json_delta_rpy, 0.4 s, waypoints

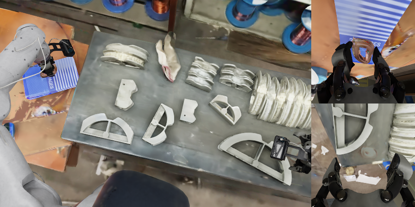R 433 -399 259, 9 13 -99, 99 7 10, 107. L 425 552 94, -7 10 -99, -65 -76 -3, 41. Camera 200 -4 1213, 22 9 -97, 37 -93 0

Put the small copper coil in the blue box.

{"right": {"position": {"x": -0.2, "y": -0.1, "z": -0.1}, "grip": 0.90}, "left": {"position": {"x": -1.6, "y": 9.4, "z": -41.7}, "rotation": {"roll": 0.5, "pitch": 0.5, "yaw": 0.3}, "grip": 0.00}}
